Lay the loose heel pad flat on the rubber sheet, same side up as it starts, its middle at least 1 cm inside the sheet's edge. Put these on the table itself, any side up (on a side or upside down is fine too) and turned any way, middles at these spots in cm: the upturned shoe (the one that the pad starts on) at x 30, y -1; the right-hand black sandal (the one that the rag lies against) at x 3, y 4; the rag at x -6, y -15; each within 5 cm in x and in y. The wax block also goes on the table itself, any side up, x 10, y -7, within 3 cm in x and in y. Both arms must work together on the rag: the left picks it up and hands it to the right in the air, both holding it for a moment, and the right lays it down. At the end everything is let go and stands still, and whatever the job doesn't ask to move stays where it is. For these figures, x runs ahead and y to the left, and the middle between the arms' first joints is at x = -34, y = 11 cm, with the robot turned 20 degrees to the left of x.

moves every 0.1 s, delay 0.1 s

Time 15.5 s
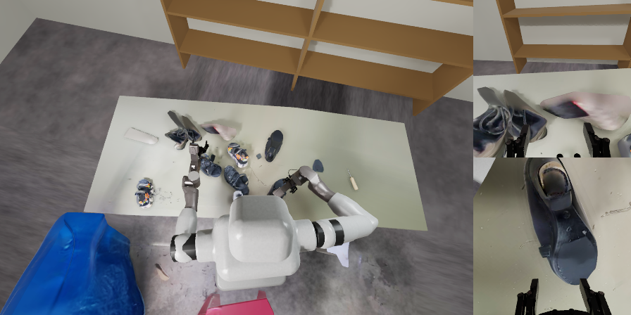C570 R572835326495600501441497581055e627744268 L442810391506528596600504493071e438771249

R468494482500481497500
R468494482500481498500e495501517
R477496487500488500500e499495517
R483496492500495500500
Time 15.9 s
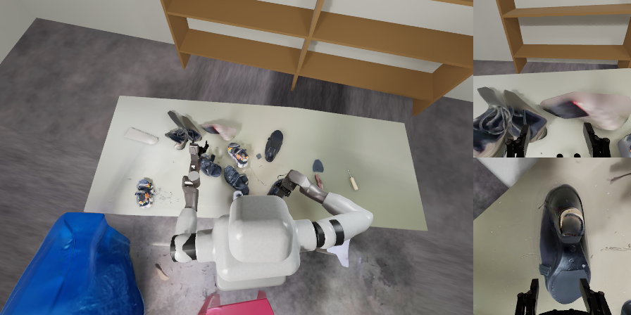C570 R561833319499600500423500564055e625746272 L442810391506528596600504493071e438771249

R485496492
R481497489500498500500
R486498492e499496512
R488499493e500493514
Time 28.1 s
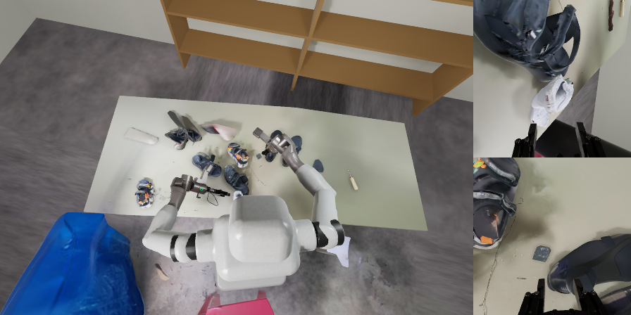C570 R541831384483595526571493570038e592753299 L482836313580559488558419490052e411757254

R486518496499519505500 L506503498
R487520496499519505500 L502502499e495495505
R489522496499516504500 Le493493507
R490521496499512504500 L497502499
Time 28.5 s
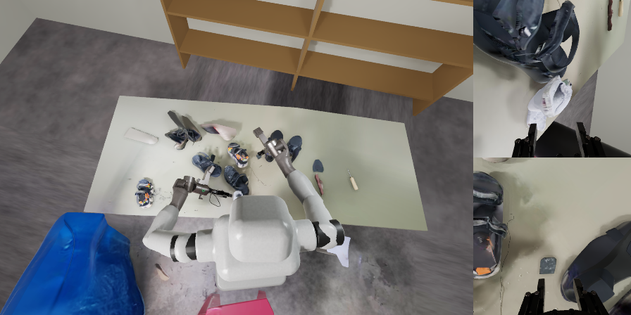C570 R537838384486594531587497550038e581761294 L485837312580558488557419491052e411757254

R492517497499508503500 L498501499
R495514498499504502500
R496512499
R498510500 Le493493507
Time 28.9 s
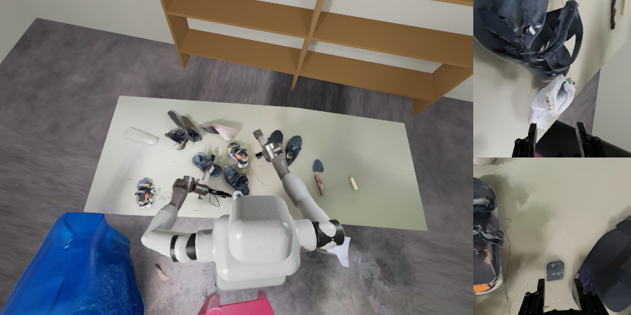C570 R535844384486594531591500541038e574763292 L484838312580559488558419490052e410756255

R498507501 Le492491509
R498506501 L497502500
R497506501e502497505
R497507501e502496506
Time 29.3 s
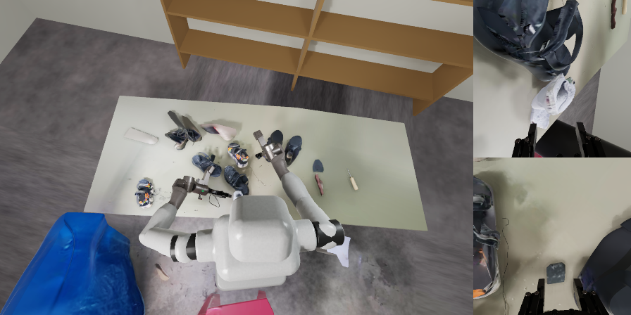C570 R534847384485594531591501541038e573762292 L484838312580559488558419490052e408754256

R502506502
R503503501 Le494493507
Le495494506
L497502499
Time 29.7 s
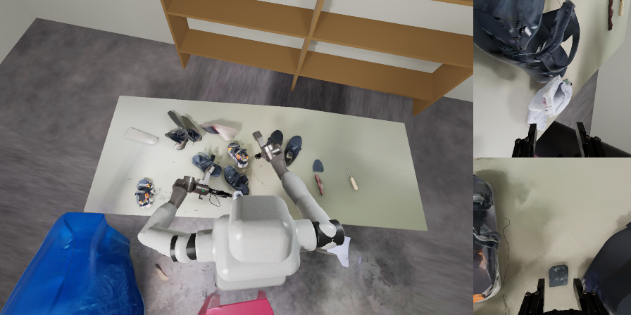C570 R534849384485594531591501541038e573761294 L485837312580559488558419490052e408754257

hold
hold
hold
hold
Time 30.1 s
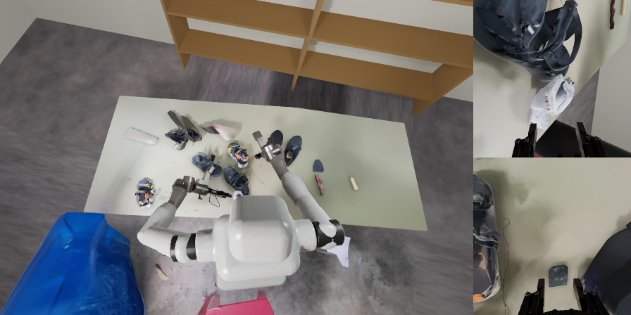C570 R534849384485594531591501541038e573761294 L484837312580559488558419490052e407753258

hold
hold
L508505499
L515511498500499500500
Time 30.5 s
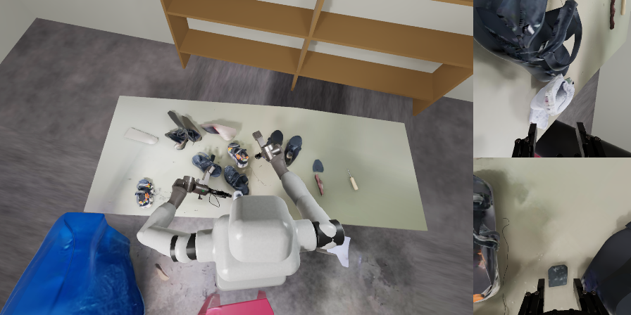C570 R534849384485594531591501541038e574761294 L484838312579560488559420490052e408754258

L521513496
L520514495
R499506501 L517511496e507504507
R498512502 L514510496e505502508
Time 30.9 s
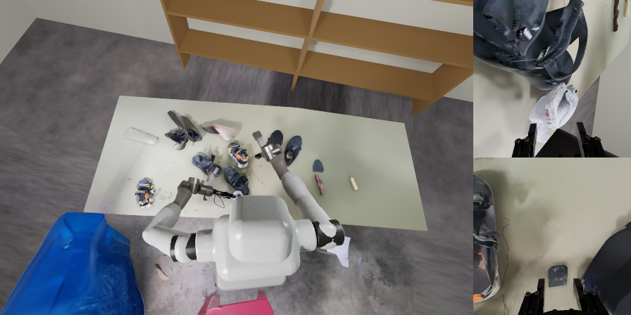C570 R534849384485594531591500541038e573761294 L491843311580559489558419491052e411756259

R497515501 L509507498
R496514501 L508505498
R497512502 L505502500500500499485
R496510501 L502501499499500500485
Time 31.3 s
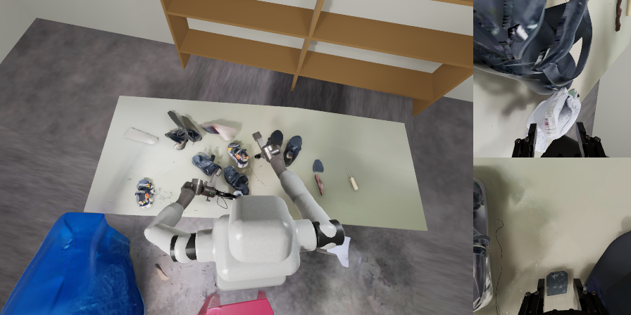C570 R534855385485594531591500541038e570759297 L494846311580559488558419491047e413757260

R497506501 L501500500500500500476
R497504500 L502499500500500499484
R497502500500500500481 L502498500500500499468e497496505
R497501499500500500481 L501499500500500500476e497496505
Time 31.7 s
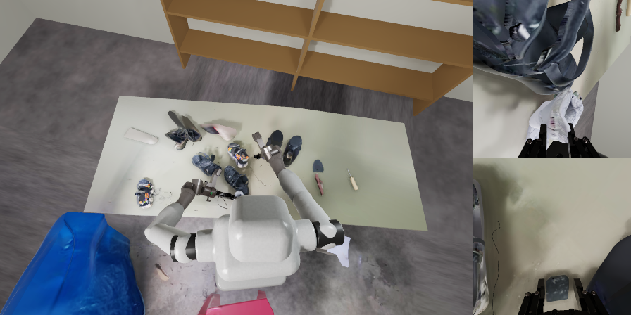C570 R534857386486594531591500541032e569758299 L495845311581558489557419492013e413757261

R498501499500500500487e502498503 L499501500500501501488
R498501499500499500489e502498503 L501500500500500500489
R501500500500499499489 L501499500500499499489
R501500500500500499489 L501499500500500499489
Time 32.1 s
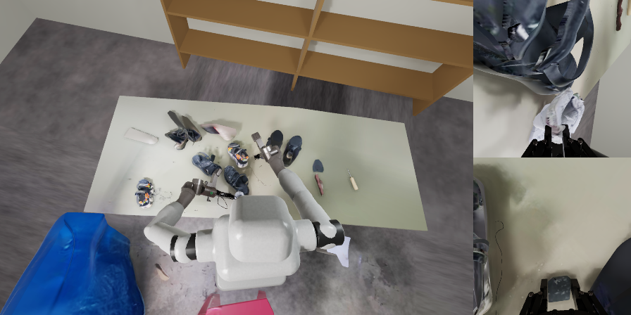C570 R533857386485594532591500541031e569758299 L495846311580559488558419491012e413756262

R500494497 L500494499
R499487495 L500488500
R501480496 L499480501
R503478495 L500476500
